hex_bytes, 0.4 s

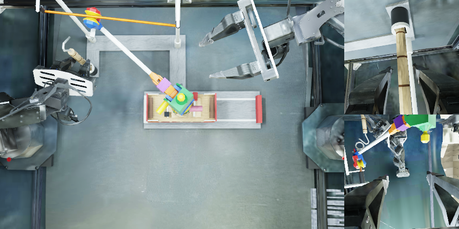R 61 515 150, -88 39 -26, 27 -3 -96, 57. L -267 742 212, 14 74 65, -98 0 21, 29. Camera 857, -2 100 8, 100 2 0

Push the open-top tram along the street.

8008008008008008000267FF7FD78E8008008005AD
